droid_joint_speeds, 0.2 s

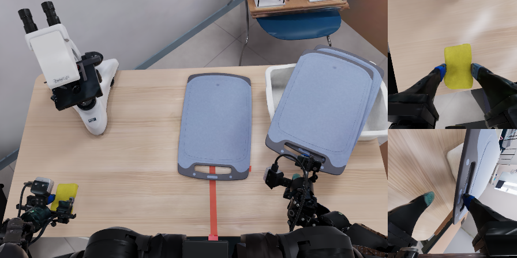R joints -4 53 -46 98 -20 -9 -47, 263 -259 97, 71 -25 -66, 62 -21 75, 66. L joints 29 -70 15 57 -59 -32 -6, 187 435 87, 58 -10 -81, -17 -99 1, 51. Camera -3 1 994, 40 5 -91, -1 -100 -6

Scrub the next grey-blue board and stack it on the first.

[-0.35, -0.07, -0.17, 0.19, -0.33, -0.36, -0.27, 0.30, 0.00, 0.00, 0.00, 0.00, 0.00, 0.00, 0.00, 0.89]
